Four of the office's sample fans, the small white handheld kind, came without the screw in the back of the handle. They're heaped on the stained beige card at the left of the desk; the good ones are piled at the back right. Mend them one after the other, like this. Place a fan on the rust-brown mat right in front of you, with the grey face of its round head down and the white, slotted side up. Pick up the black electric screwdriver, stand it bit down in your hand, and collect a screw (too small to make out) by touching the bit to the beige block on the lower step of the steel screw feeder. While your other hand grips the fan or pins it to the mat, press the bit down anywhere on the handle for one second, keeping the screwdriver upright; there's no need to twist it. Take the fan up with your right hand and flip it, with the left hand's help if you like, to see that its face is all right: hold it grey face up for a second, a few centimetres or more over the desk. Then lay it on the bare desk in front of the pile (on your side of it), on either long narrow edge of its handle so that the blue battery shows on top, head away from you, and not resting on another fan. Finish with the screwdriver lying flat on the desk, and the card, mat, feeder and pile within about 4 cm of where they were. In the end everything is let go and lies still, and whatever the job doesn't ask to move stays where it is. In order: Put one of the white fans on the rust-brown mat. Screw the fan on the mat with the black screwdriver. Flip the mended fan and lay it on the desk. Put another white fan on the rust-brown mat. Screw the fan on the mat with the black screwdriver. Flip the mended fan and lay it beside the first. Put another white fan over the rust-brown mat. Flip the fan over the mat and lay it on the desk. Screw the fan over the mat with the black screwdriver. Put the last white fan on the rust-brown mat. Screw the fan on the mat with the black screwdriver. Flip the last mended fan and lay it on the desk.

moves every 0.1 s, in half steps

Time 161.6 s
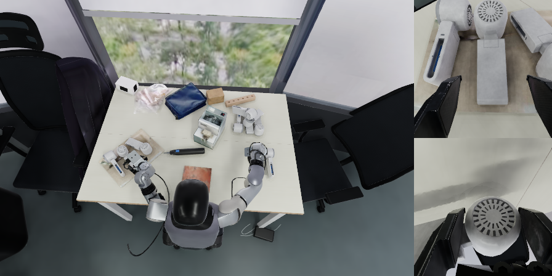C560 R586783387544585529499469595055e554735331 L410774371441562551568503573065e444768317

R498514499 L484526513501500498500
R498524499 L472544523504498495500
R496536499 L462554528505496497500
R498534499 L464554527
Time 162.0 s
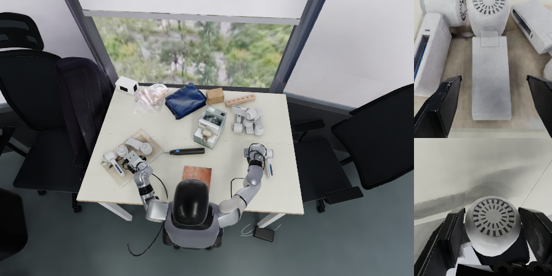C560 R586786387543585529499468595055e553736331 L406782375444563553569500573065e440768313

R503528497 L468546522
R504518495 L474530515
R503510497 L478520507
R498504499498498499514 L485508503
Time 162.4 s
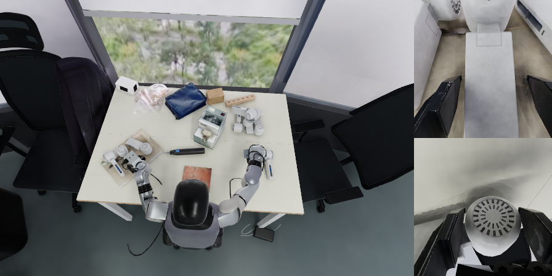C560 R586788387543585529499468595055e552737332 L404788378444563553568499573065e438768313

R498502499498498499512 L487500500
R491492495498498499510 L489496498
R482484490 L489496498
R468474488 L489496498500498503460
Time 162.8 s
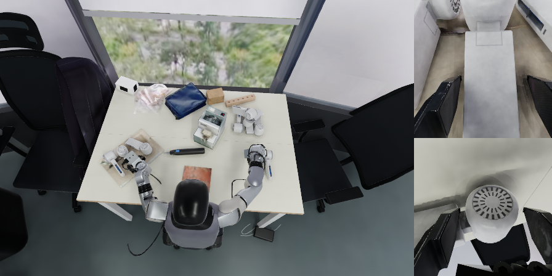C560 R586785385545585529499469595066e555736329 L403789378444563553568499573058e438768313

R455468488 L489496498500498503460
R462476491 L491496498502498501460
R473488495 L496498499500498500460
R484500497 L497490497500498500460
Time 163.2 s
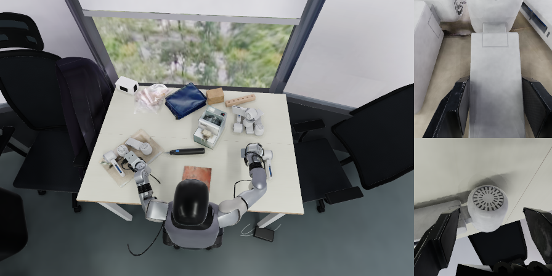C560 R581781384544585529498469595066e559734326 L402789378443563553568500573044e438768313

R494504498 L500482497500498500460
R497506497 L507456492503502503490
R497506497 L517432496507506501490
R488506495502500510500 L552420495516530503490
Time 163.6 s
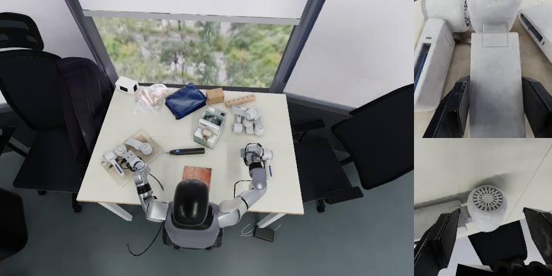C560 R580781384544585529498468595066e559734325 L403781376442561554569501572044e438768312

R480504493506498518500 L579420491522548505490
R451500487516498543500 L618438488522572505490
R425496483526496565500 L647454492519586503490
R395490478534498583500 L665482492510592501490
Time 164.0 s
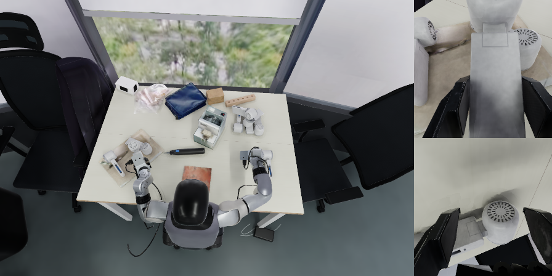C560 R574782379521591536508462592066e564735318 L421772373466553578592499540044e435768304

R378480479541502591500 L671496492504592498490
R366470477542508592500 L670514483498588496490e467482461
R364460477541512593500 L668520476497586495490e467480474
R364452477539518592500 L668528468494582492490
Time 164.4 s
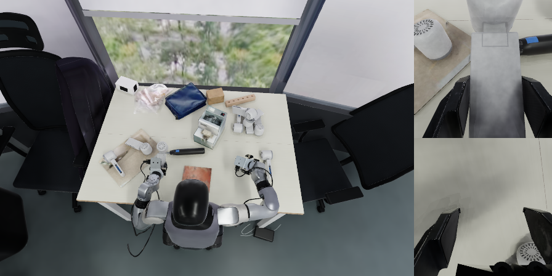C560 R552782372477581554538457582066e569737304 L449775370511554583599499487044e430766298

R368448476537524592500 L662528463495578493490
R376444478532528588500 L646528457494570498490
R384444479527528582500 L641526453494566500490
R409450483520524565500 L627520451496558502490
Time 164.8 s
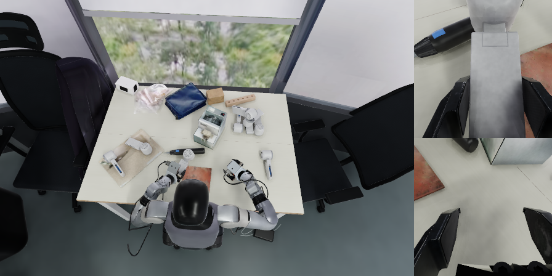C560 R531776368453552571570473566066e567746293 L475779363545557569585498447044e429765301

R428460483514520551500 L614518448496552505490
R458476488507514532500 L587514454496540505490
R477488490503508518500 L571510458496532505490
R492496493499504507500 L542506473496518502490
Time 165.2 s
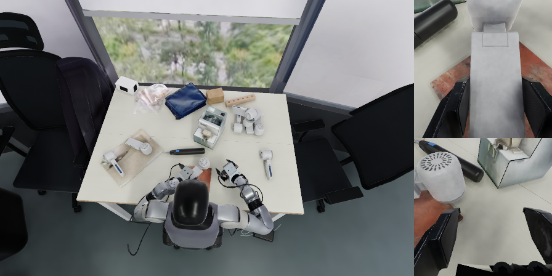C560 R523772367451540577579483559066e565751290 L489782355558560555569499428044e431766307

R495500493 L523500486498508499490
R497500495 L508498497e496496507
R498500496 L508494499e495496506
R498500496 L508494499
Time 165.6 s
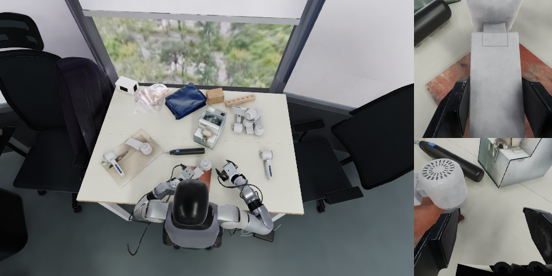C560 R523772366451540577579484559066e565751290 L490782355557561555568501427044e431765308

R498498496 L511494496497502495490
R498498496 L507494498
L507496498
L503496500
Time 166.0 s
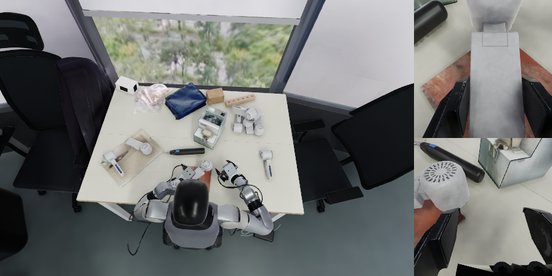C560 R523772366451540577580485559066e565751289 L491782354559561554568500426044e431765308

hold
hold
hold
hold
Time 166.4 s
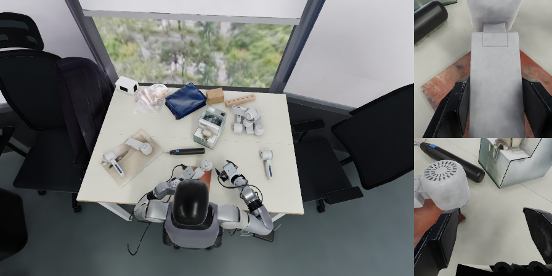C560 R523772366451540577580485559066e564751289 L491782355559560554568499427044e431765308

hold
L501506498
L501514498
L498526499500498503490
L493538499502498507490
L496534499
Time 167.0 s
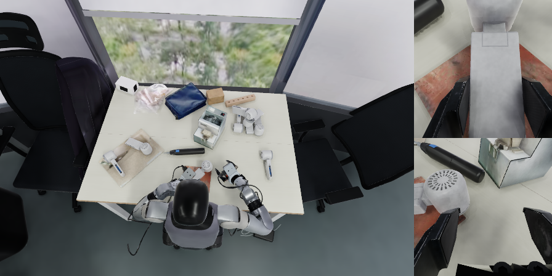C560 R523772366451540577580485559066e564751289 L491786354558561554568499427044e430765307

L497528500
L497518500
L494514500
L496508499502500501523
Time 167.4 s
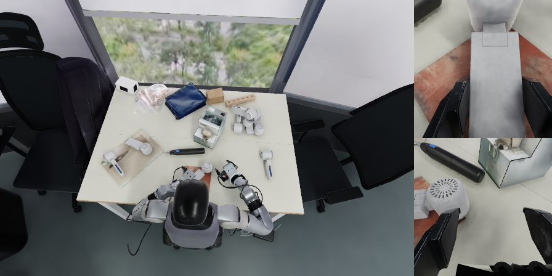C560 R523772366451540577580485559066e564752289 L491788354558561554568499427045e430765306

L497504500502500501523
R483502501503506503500 L494486498500500503518
R466502502507514504500 L490472494
R432506502513526506500 L482452506496512510500
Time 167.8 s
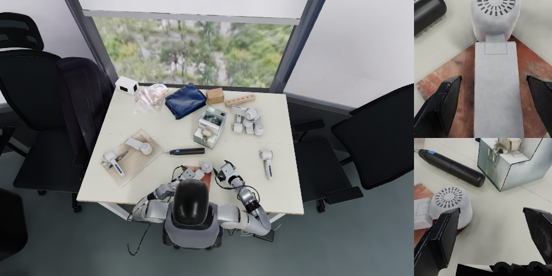C560 R519771367455535582584486552066e561755290 L491784355558560555568501427065e430763309

R410508504518536507500 L474444517491524516500
R412508498516532503500 L463464550484536534500e476420617
R428510491513526498500 L456490573478542547500e477382625
R458508490507514495500 L452516593474538557487
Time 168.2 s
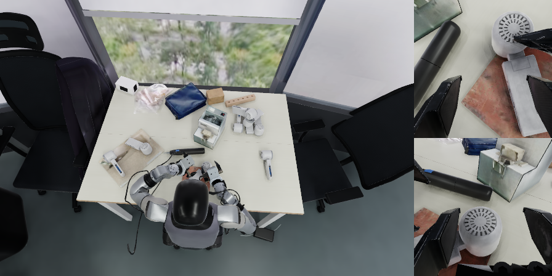C560 R506772367471526592593486533066e550767292 L487774366557573537546509412062e428749328

R477504493 L456530597473532559487
R490504496 L449530602482528564492
R491500498 L442524598485526566500
R491500498 L441512581490524560500
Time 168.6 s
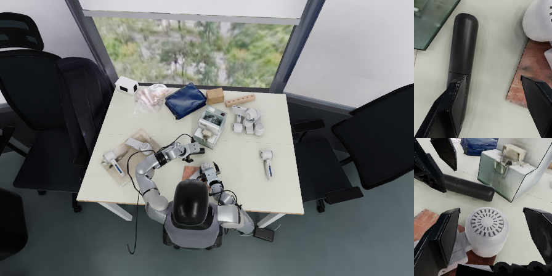C560 R505773367473526593594485532066e548768292 L484776381535592518520511403052e438731343

R491500498 L439500571494522556500
R494500498 L450492552499514541500
R496500499 L458488540502508528500
L469490526505500515500
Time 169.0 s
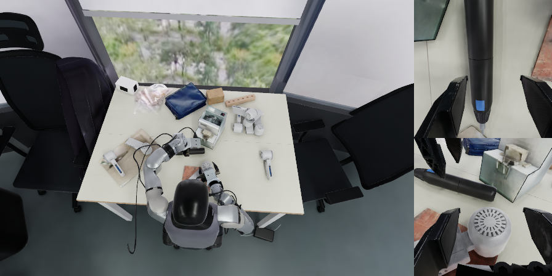C560 R504773367472526593593484532066e548768293 L479777388516598511506510401052e447725346

Re508496507 L480488520506498508500
Re509496505 L487488515506496505500
L488486514505496504500
L487486515506496502500
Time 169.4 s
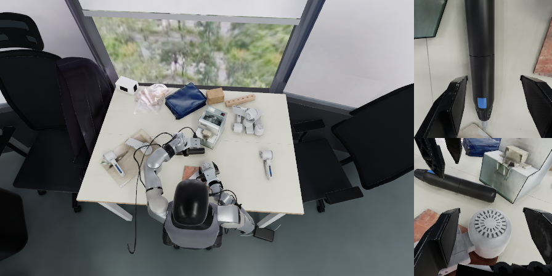C560 R504772367472525593593484532066e549767293 L478777388514598511505511401052e448725347

L488486516506496502500
L492490512504496501500
L493494508
L497496503
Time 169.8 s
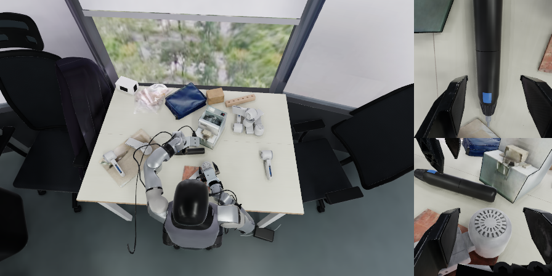C560 R504773367472526593593484532066e549767293 L477776389513598513506513401052e448725347

hold
hold
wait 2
R500500503494488495500 L502516504
R502502504488476492500 L502534507
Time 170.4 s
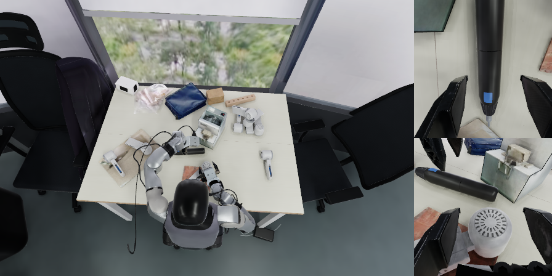C560 R504773367469528591592483536066e550766295 L477776390513598514507513401052e449726347

R500506506479464487500 L505558512
R499510507474460488500 L507572514
R499520507481474491500 L505564512
R502532507487490497500 L498552511
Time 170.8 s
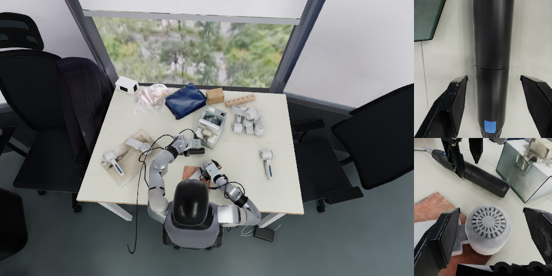C560 R504774368455540580581482555066e556762301 L479786392514598513507512401052e453731347

R499530507 L496534507
R498528509 L497524503
R499520507 L497514500
R500516506 L500510497
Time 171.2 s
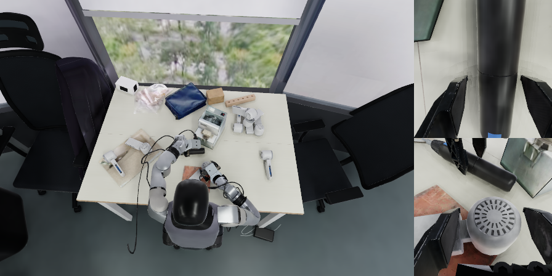C560 R503779369454542578581484556066e555762301 L479790393514598514508513401052e456734346

R502510504 L498510496
R503506503 L498510496
L500510494499500502460
L500506497500500503460
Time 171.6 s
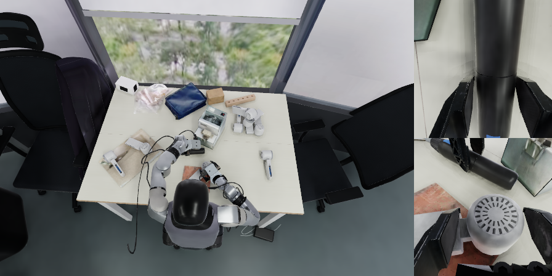C560 R503781369454542578581484556066e555763300 L479790393514598514507513401037e456734346

L500504497500500503462
L498502499500500503464
R502500501501500498460 L500480500500500497464
R503498503501500498460 L501458498500502494464
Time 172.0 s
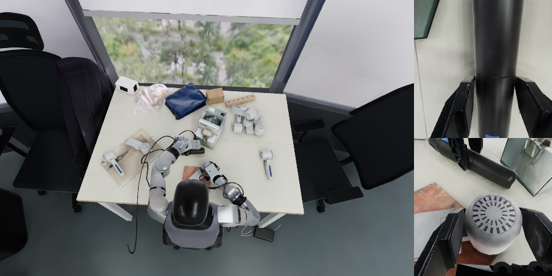C560 R503781369454542578581483556055e555763300 L478789393513598514508513401037e454733346

R502500501500500500460 L513424498502506473490
R502500501500500500460 L524398500505510451490
R502500501500500500460 L546376508509506426490
L568360516516504411490
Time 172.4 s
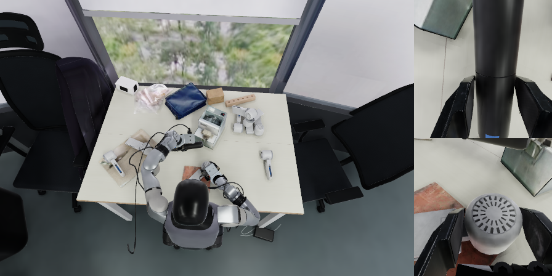C560 R503781369454542578581483557055e555763300 L478774394538591517511514402037e443728345

L582350531524494405490
L580344542530482404490
L585340552533474407490
L581338556536470409490
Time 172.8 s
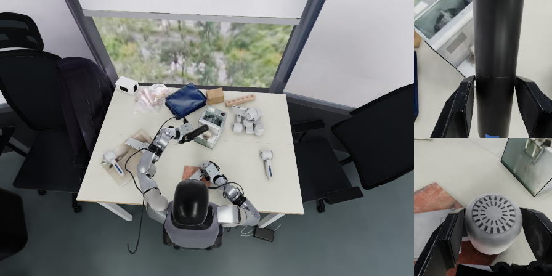C560 R503781369454542578581484557055e555763300 L488755401570562534529519406037e439729344

L581340556536468409490
L581340554537468408490
L571352543532472411490
L558362537525474416490
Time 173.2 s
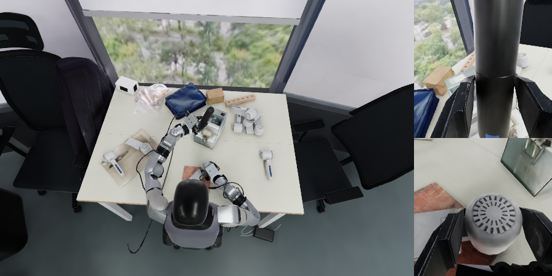C560 R503781369454542578581484557055e555763300 L504732411580511559558512419037e446735345

L533400526516480432490
L519434514512486447490e544526498
L505474504510492467490e524530494
L498502496510496482490
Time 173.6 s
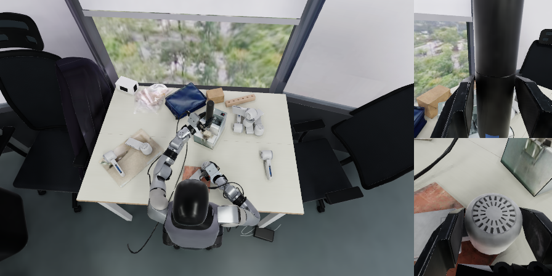C560 R503781369454542578581484557055e555763300 L509727414575490565565498424037e453740345

L493508496509498492490
L502502491509502492490
L505494491511502494490
L506494490510504495490
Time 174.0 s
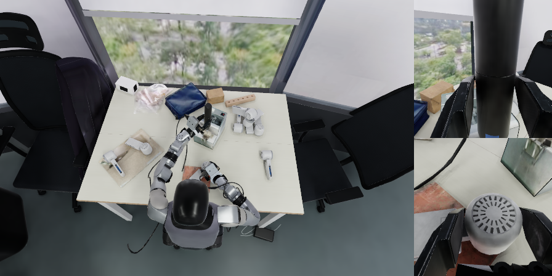C560 R503781369454542578581484557055e555763300 L507732414573487567568498426037e454744343

L508496491508504497490
L507502492505504497490
L507504492
L507504492
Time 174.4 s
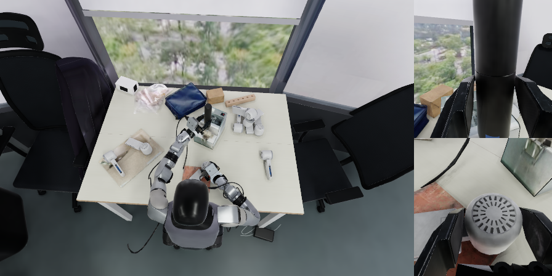C560 R503781369454542578581484557055e555763300 L507732414573484567567499426037e454744343

L507504495
L507504495
L507504495
L507504495
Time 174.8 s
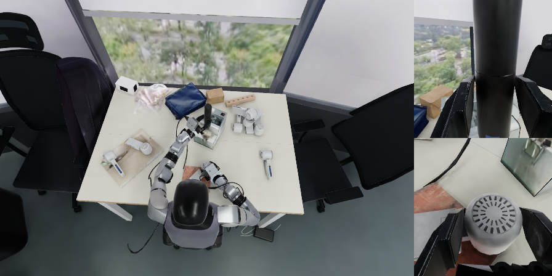C560 R503781369454542578581484557055e555763300 L507732414573483566567499426037e454744343

L507504495
L507504495
L507504495
L507504495
L505504497
L505504497
L504492495
L503482497
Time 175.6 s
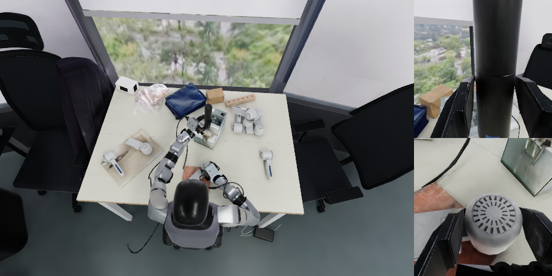C560 R503781369454542578581484557055e555763300 L507732413574484566567499426037e454744343

L502462494
L495444493501502496490
L478450465505510491490
L459454438510518488490
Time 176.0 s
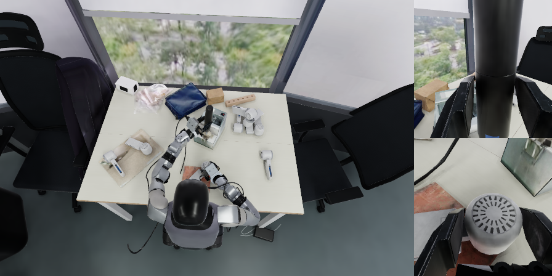C560 R503781369454542578581484557055e555763300 L506733409577490563563498422037e449745341

L442470405515524486490
L442480384515528486490
L444482369516528485490
L446478366516528485490
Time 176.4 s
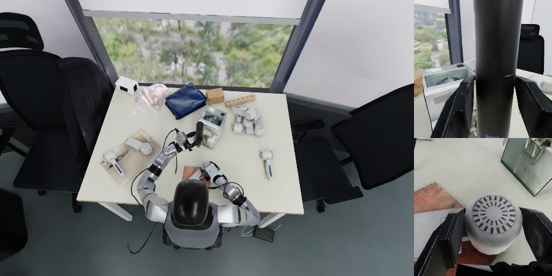C560 R503781369454542578581484557055e555763300 L496741389586491549549497413037e432753329

L452474366517524483490
L456474367516522485490
L469470370516516485490
L477468377516512487490e463500408
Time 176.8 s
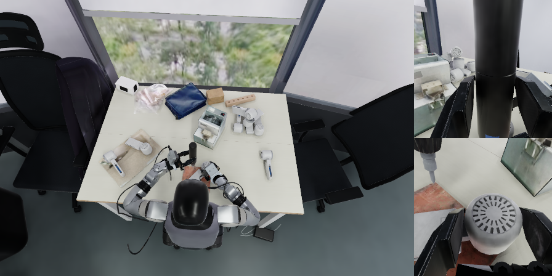C560 R503781369454542578581484557055e555763300 L489745365592488537537494407037e421755312

L490468401516508487490e480502425
L495474427515504492490
L497490461515500495490
L494504482512498495490
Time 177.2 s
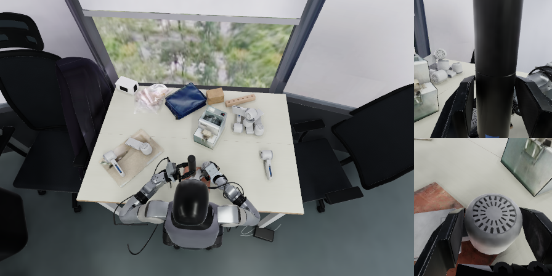C560 R503781369454542578581484557055e555763300 L489745352593484533532495405037e419756302

L494510498512496495490
L492516503508494497490
L493514505508494497490
L492512506508496497490
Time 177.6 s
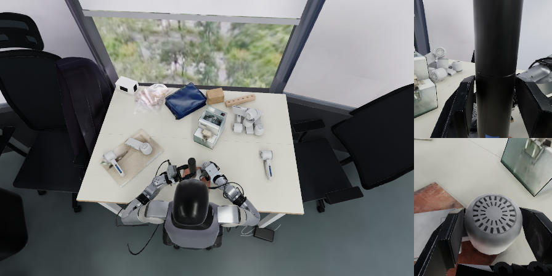C560 R503781369454542578581484557055e555763300 L490750351593483533532496405037e421758300

L492510503508496497490
L490508505507496498490
L492506506504494498490
L492506506
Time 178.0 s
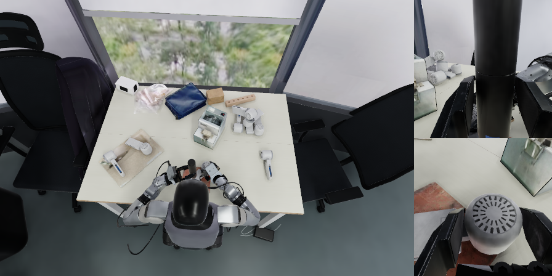C560 R503781369454542578581483557055e555762300 L490751351593480531532498405037e422759300

L493506508500494503490
L492506506500494503490
L491506508500494503490
L491506508500494503490
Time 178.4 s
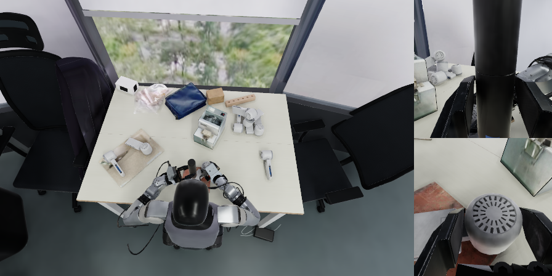C560 R503781369454542578581483557055e555762300 L489751351593479532532498405037e422759299

L493506508
L493506508
L495506506
L495506506
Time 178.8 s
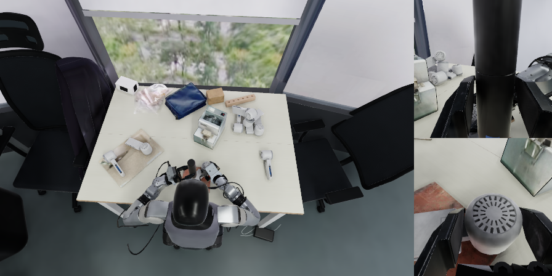C560 R503781369454542578581483557055e555762300 L489751351593479532532499405037e422759299

L495506506
L496506507
L496506507
L496506507
L496506507
L496506507
L496506507
L496506507
L495492509
L495478509500498506490
L491464526500502521490
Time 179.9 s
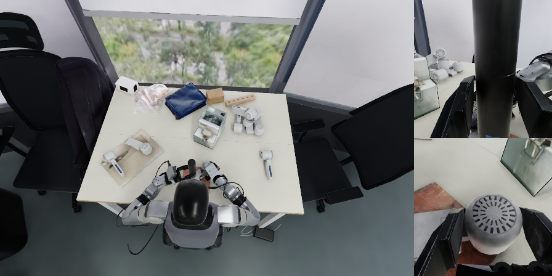C560 R503781369454542578581483557055e555762300 L489751352594486532533500405037e421757301

L486450544500506534490
R501488498 L482470567500512552490
R503474500 L482498579495516567490
R510444506514500493490 L473550596486512578490
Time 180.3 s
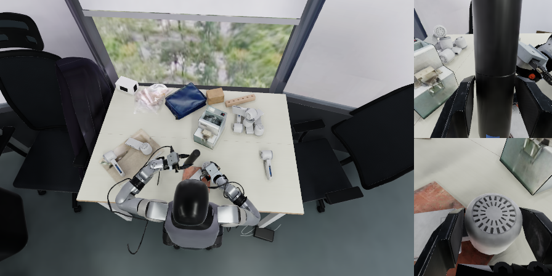C560 R504779369454543578581483557055e555762301 L487749364594523525523511403037e417744317

R517418514529500488490 L470584596479508582490
R525402527555500470490 L469610594481504589490
R530396536573500458490 L466618592483502593490
R534398540588500441490 L466608582488500593490
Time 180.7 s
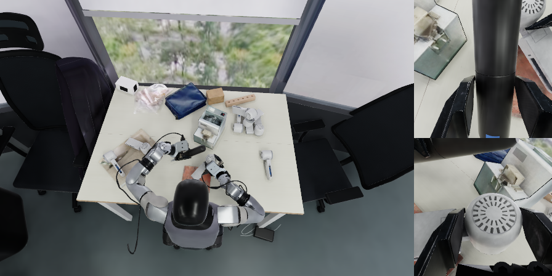C560 R509765374461525589574451546055e560757303 L484768380569571515512509401037e428737335

R532404536590500435490 L466596576493498591490
R535422533591500428490 L469572563499498581490
R538436530588500423490 L471552555502496571490
R539452523582500417490 L475534542504494551490
